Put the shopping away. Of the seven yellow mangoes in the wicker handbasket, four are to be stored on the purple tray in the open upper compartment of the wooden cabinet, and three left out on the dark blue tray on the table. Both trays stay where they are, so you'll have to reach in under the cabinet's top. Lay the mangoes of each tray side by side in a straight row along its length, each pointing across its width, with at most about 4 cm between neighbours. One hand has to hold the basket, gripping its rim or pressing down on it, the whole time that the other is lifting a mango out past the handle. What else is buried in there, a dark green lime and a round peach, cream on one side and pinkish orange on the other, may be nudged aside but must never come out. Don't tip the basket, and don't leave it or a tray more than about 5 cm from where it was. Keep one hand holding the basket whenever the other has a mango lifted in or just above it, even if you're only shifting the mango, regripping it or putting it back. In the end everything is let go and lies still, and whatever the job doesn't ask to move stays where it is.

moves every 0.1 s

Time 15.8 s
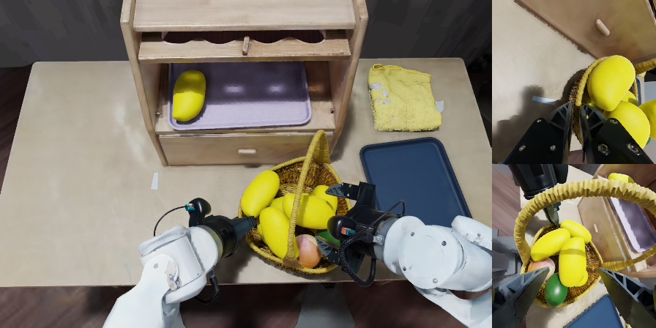C565 R539673306456579543519462590079e623604224 L502701308542579545579444524011e438671213

R500507502
R499504500
hold
hold
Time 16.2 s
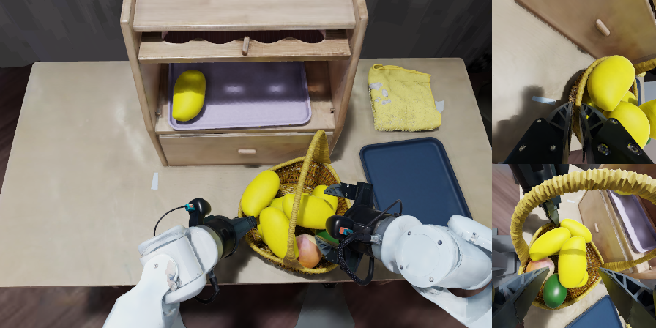C565 R539675306456579542519462591079e622606225 L502701308542579545579444524011e438671213

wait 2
R497510504501501499500
R493519508503501498500
R489524508
R489524509
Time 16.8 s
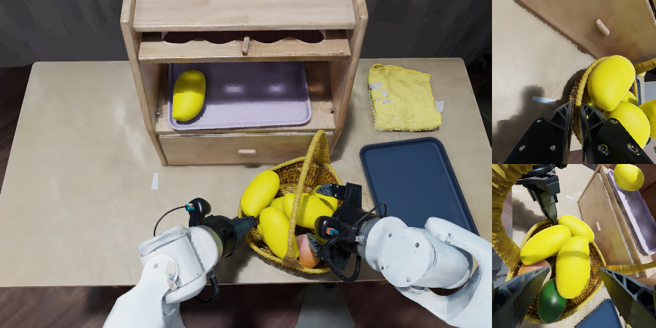C565 R536682309458579545518459589079e621611230 L502701308542579545579444524011e438671213

R492521510
R494518509500501500500
R496512506501501500464
R497508503500500500464
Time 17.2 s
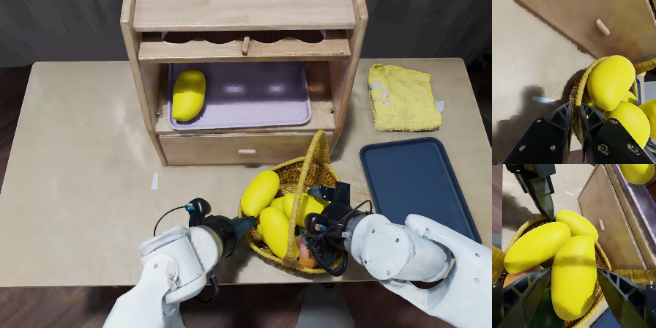C565 R534687312458579546519458589064e619616234 L502701308542579545579444524011e438671213

R499504501500500500477
R500502500500500500482
R501501500500500499482
R501501499499500499483
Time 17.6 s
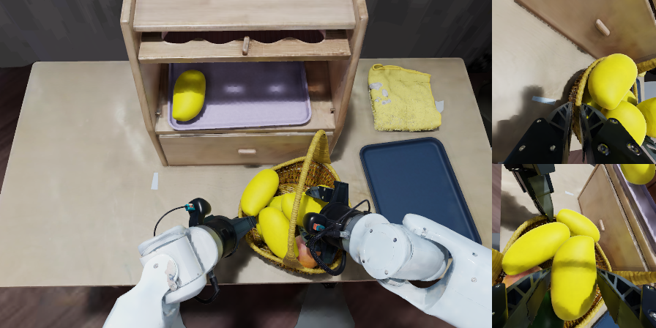C565 R533688313459579546519458589061e619617234 L502701308542579545579444524011e438671213

R502495500
R503488500
R508487504500500499490
R510490507500499499490
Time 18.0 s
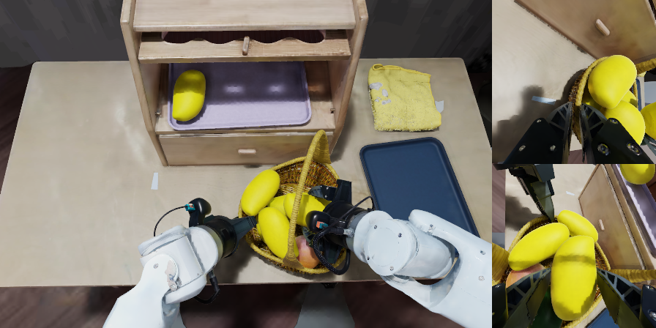C565 R535686312459580544518460590061e619615234 L502701308542579545579444524011e438671213

R511493508
R510494508500500499490
R509495506500500498490
R508494506
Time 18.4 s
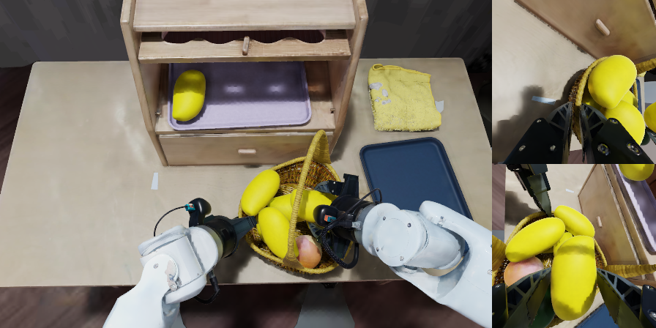C565 R538684314460581542516461591061e620614233 L502701308542579545579444524011e438671213

R508494506500500499490
R508495506
R506495506
R503496504
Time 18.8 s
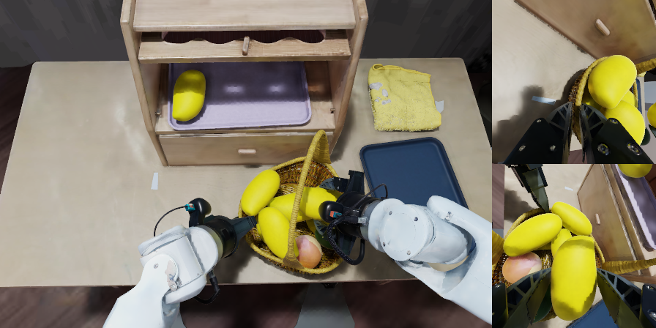C565 R540684315460582542516462591061e620613233 L502701308542579545579444524011e438671213

R501497503
R501497502
R501497502
R501497502
R500498502
hold
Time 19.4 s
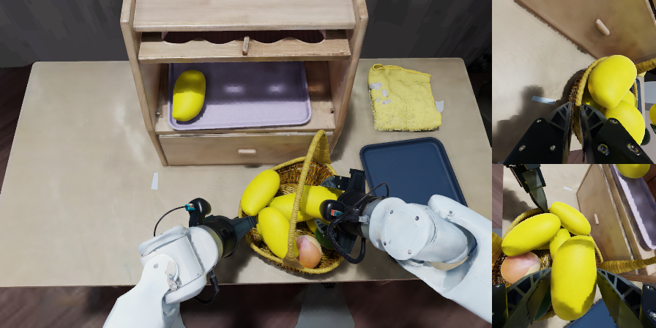C565 R541683315460582542516461591061e620613233 L502701308542579545579444524011e438671213

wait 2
R507502503499499498490
R514504506497499497490
R523506511496499496490
R528507514495498495490
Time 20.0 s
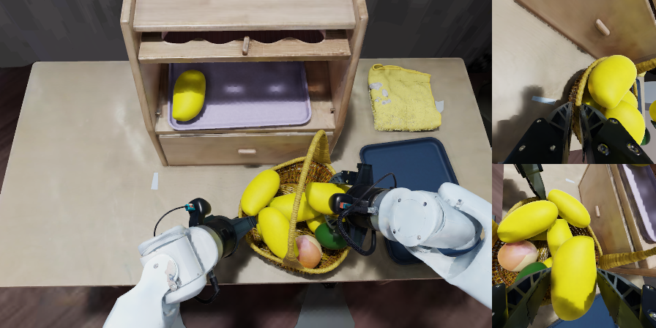C565 R547685318463585537512465593061e620612234 L502701308542579545579444524011e438671213

R531508515495498494490
R531507516495498494490
R530508515495498494490
R531508516495498494490
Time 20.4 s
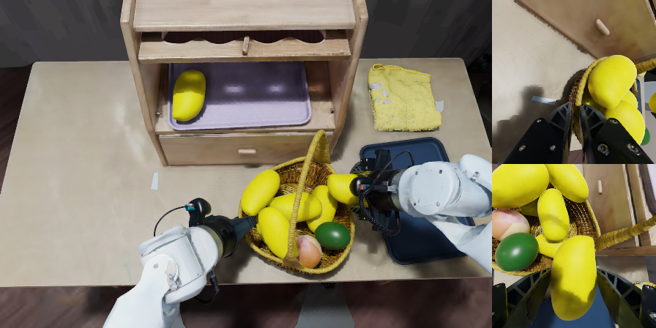C565 R560688324470591529505471595061e619613237 L502701308542579545579444524011e438671213

R530509515494498494490
R531508516494498494490
R530508516494498494490
R531509516495498494490
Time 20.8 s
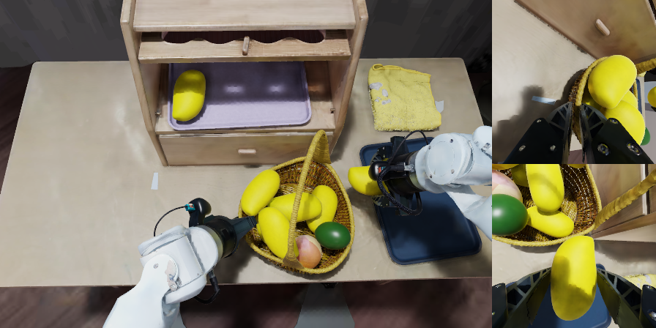C565 R572691329477595521499479598061e616614243 L502701308542579545579444524011e438671213

R530509515495498494490
R530510514494498494490
R529510515494498494490e488509519
R530510515494498494490e487509520
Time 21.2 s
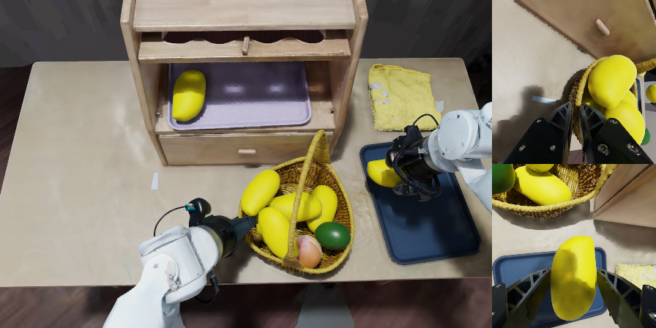C565 R585694335486598512493487599061e612616251 L502701308542579545579444524011e438671213

R529510515495498495490
R530510515495498495490
R529512514494498495490
R527513514495499495490
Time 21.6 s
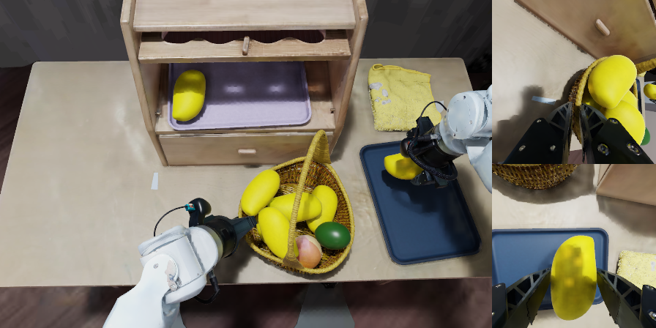C565 R597698341492600504488495599061e606618259 L502701308542579545579444524011e438671213

R517509509497500497490
R510513504
R507518503499499499490
R505517501e491501509
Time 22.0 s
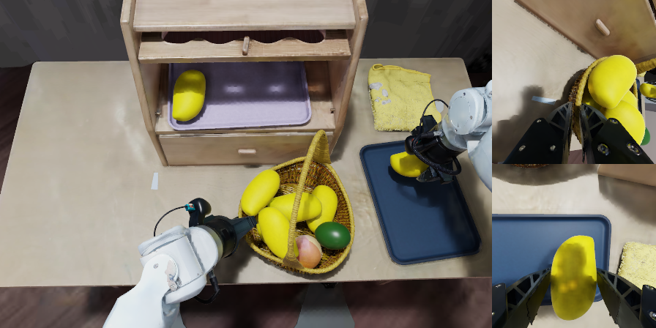C565 R601703343494600502488497599061e602619263 L502701308542579545579444524011e438671213

R502516499e493500507
R502513500
R500512499
R499511498
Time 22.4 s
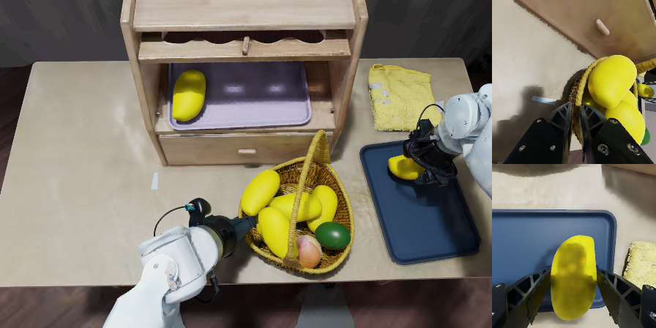C565 R602707344495600502488497599061e601620265 L502701308542579545579444524011e438671213

R499511498
R499511498
R499511498
R500510498
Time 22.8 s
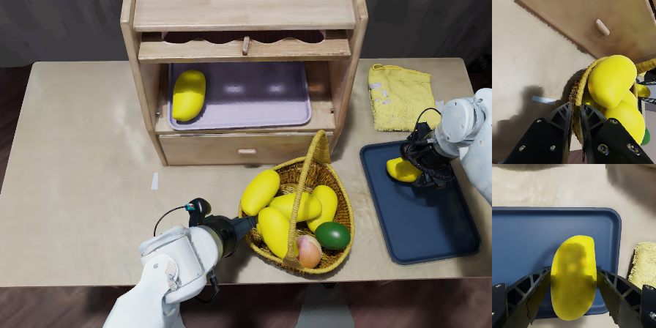C565 R602711344495600502488497599061e600621265 L502701308542579545579444524011e438671213

R499507499499500499514
R499505499499500499512
R499503498499500500509
R500503498
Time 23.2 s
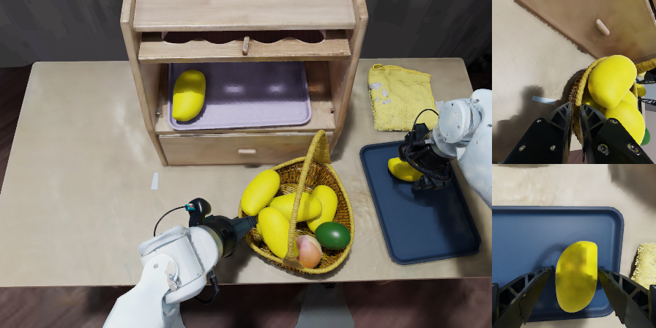C565 R602712344495600502488498599071e599622266 L502701308542579545579444524011e438671213

R500502498
R499502499
R499502499
R499502499
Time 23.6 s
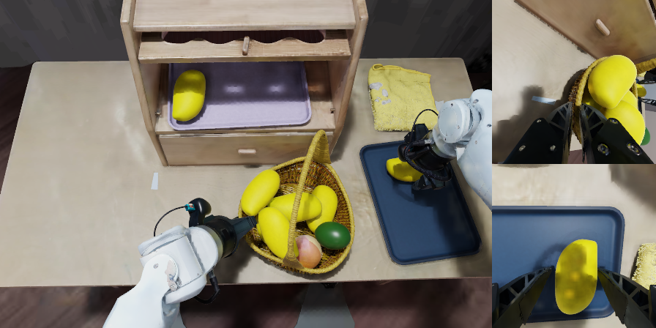C565 R602712344495600501488498599071e599622266 L502701308542579545579444524011e438671213

hold
hold
hold
hold
R499487499
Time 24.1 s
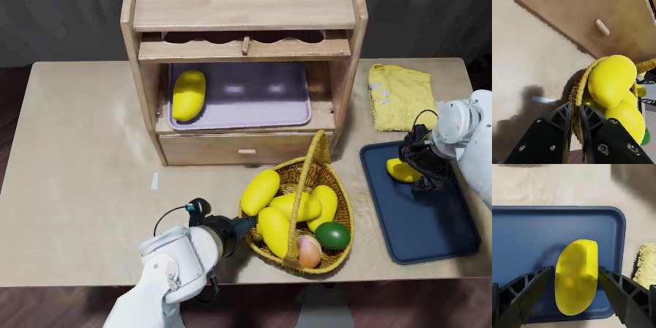C565 R602712343495600501488499599071e599621266 L502701308542579545579444524011e438671213

R497474499
R488466498503501503506
R478467495505502505506
R473475490505502506500
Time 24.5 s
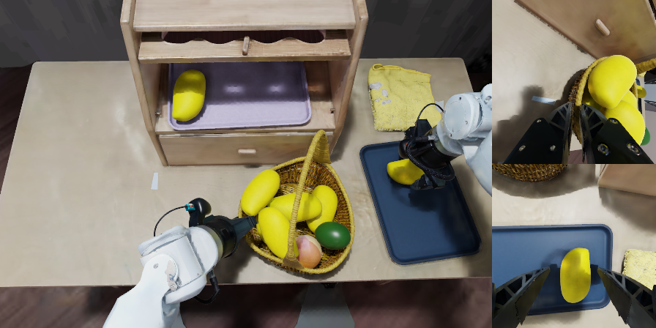C565 R595701340491599504490495599077e606618260 L502701308542579545579444524011e438671213

R470481489505502506500
R471486486505503506500
R471487485505503507500
R471487485504502507500
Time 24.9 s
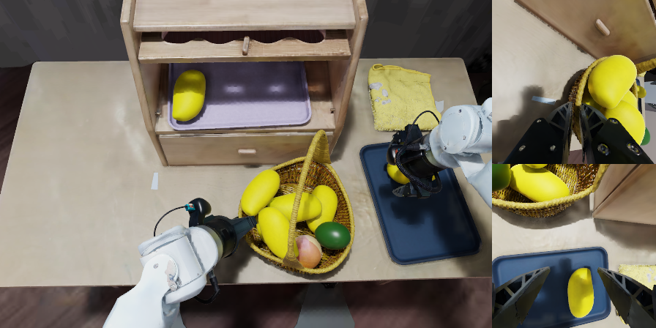C565 R583695335481598511495488599077e612616251 L502701308542579545579444524011e438671213

R471487485504502507500
R471487485504503507500
R472489484504503507500
R471489485505502507500
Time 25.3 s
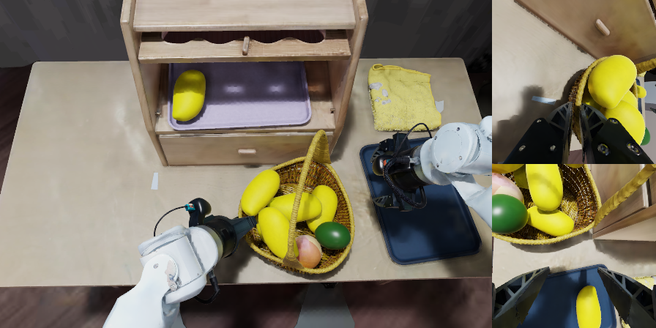C565 R571691329472594517501483598077e616614244 L502701308542579545579444524011e438671213

R471490484504502507500
R470490484504503507500
R470490485504503507500
R470491484504502507500
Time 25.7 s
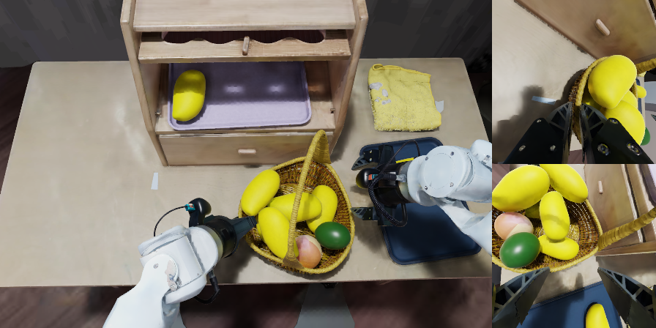C565 R558687323462590523507478597077e618613238 L502701308542579545579444524011e438671213

R471491484504502507500
R471493483504503507500
R472495483504503506500
R483498488502501503500
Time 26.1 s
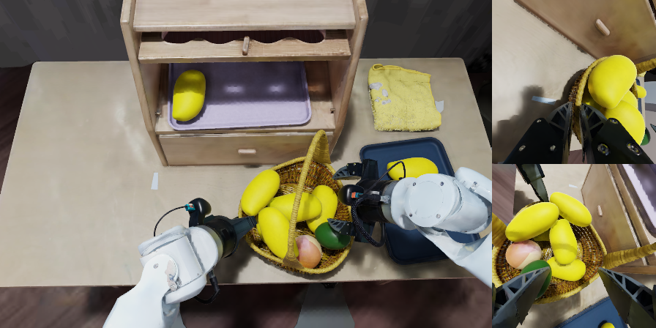C565 R546685317455585529513474596077e620612234 L502701308542579545579444524011e438671213

R486499490502500502500
R485500492503501503500
R484501490502501503500
R489505494
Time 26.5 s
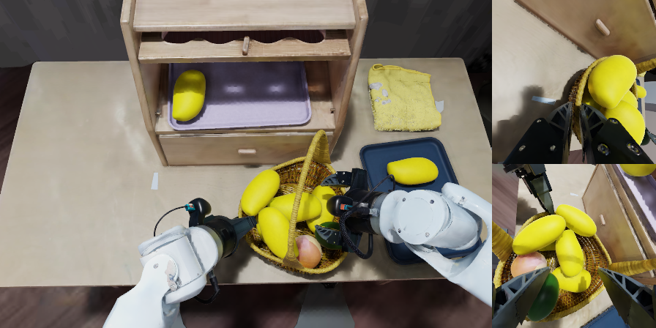C565 R540685314452582532515471595077e620612233 L502701308542579545579444524011e438671213

R492507498501501501500
R492507500
R493506499
R494504500
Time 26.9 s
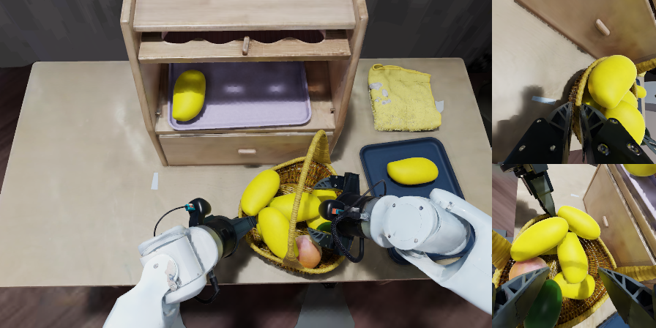C565 R537688313452581533516471594077e619614234 L502701308542579545579444524011e438671213

R495504500
R495505501501500501500
R496505501
R499503500
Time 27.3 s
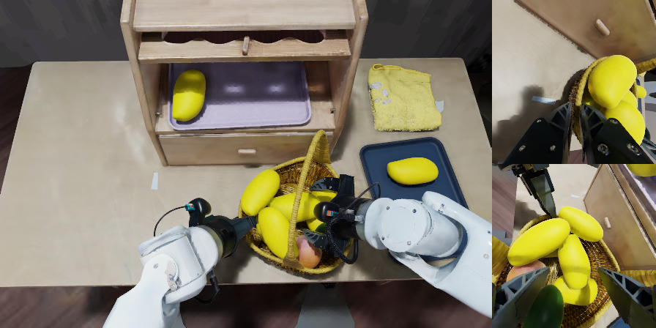C565 R535689313451580533516471594077e619616236 L502701308542579545579444524011e438671213

hold
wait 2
R496505505501495497500
R492511508501489495500
R486516511501489496500
